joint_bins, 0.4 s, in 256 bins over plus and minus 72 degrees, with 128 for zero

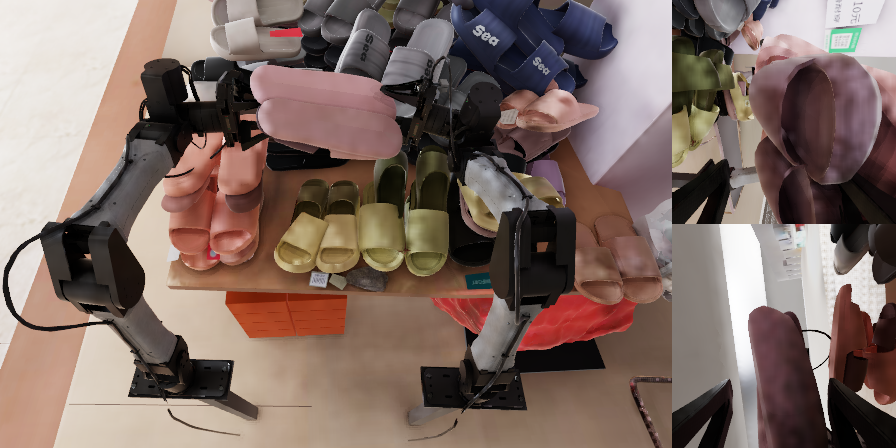R joints 6 107 83 35 -66 107, 468 -106 347, 30 95 7, -11 11 -99, 66. L joints -5 100 90 -5 76 -77, 410 110 370, 15 -99 -6, 3 -5 100, 71. Camera -134 -35 881, 52 3 -86, 3 -100 -1

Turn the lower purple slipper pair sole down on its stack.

128 127 132 113 127 118 65 129 128 129 127 129 128 97
